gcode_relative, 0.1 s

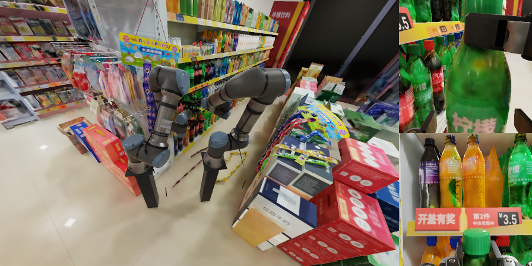R 445 -150 867, 69 72 10, 72 -69 -1, 33. L 456 -147 773, 89 -41 -21, -42 -91 0, 88. Camera -576 3 1346, 75 -17 -63, -14 -99 9

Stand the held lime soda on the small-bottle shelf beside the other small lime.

T1 G91 G1 X2.4 Y-1.7 Z4.3 A0.0 B0.0 C0.0 S0.0
